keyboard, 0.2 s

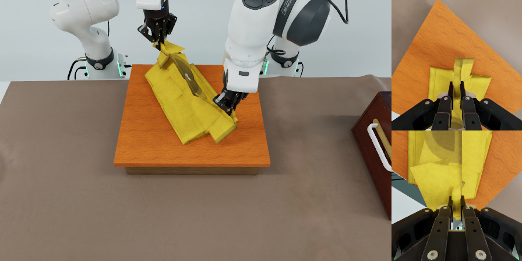R -109 604 790, 1 100 -2, -78 -1 -63, 13. L 101 616 529, -5 100 6, -78 0 -63, 12. Camera 870, 1 80 59, 100 -1 0

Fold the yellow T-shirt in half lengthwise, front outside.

R> a2 r15 s10 q2 x12 L> d3 r15 s3 q2 x12
